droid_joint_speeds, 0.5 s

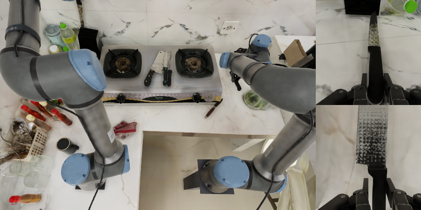R joints -95 -112 -106 -52 90 -21, 554 -490 59, 0 0 -100, 25 -97 0, 26. L joints -75 -113 -62 -59 92 -164, 799 396 434, 55 19 -82, -5 98 20, 26. Camera -87 -3 941, 46 -1 -89, 1 -100 2

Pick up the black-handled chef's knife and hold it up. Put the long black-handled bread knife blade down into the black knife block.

[0.00, 0.00, 0.00, 0.00, 0.00, 0.00, 1.00, 0.03, 0.00, -0.22, 0.22, -0.02, 0.02, 1.00]
